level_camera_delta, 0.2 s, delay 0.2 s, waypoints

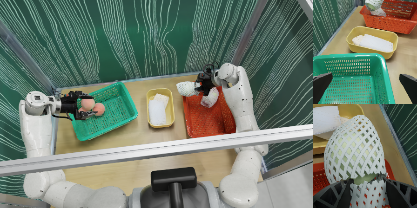R 194 1039 650, -51 81 27, 17 -21 96, 33. L -328 955 495, 76 59 29, 35 0 -94, 80. Camera 1231, -2 89 46, 100 2 0

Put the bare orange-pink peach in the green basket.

R275517460498468526467 L500500500500499500500
